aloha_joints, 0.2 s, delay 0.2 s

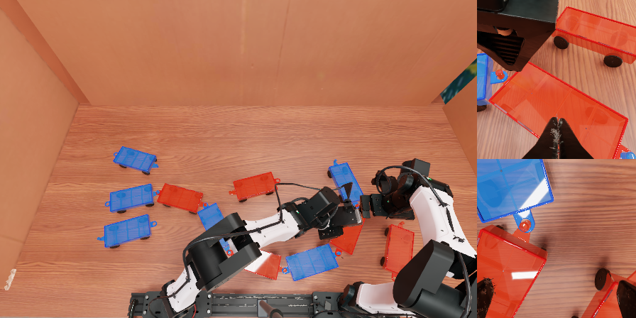R joints -24 90 62 -57 -2 -23, 262 -366 94, 9 0 -100, -4 -100 -1, 97. L joints -59 119 75 5 24 18, 221 -256 94, 1 -82 -57, -100 -3 3, 0. Camera 17 54 890, 48 2 -88, 1 -100 -2
[-1.037, 2.085, 1.304, 0.086, 0.419, 0.312, 0.00, -0.423, 1.578, 1.089, -1.001, -0.040, -0.399, 0.99]

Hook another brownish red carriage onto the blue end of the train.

[-1.032, 2.043, 1.313, 0.078, 0.411, 0.310, 0.00, -0.637, 1.346, 0.905, -0.977, -0.109, -0.486, 1.00]
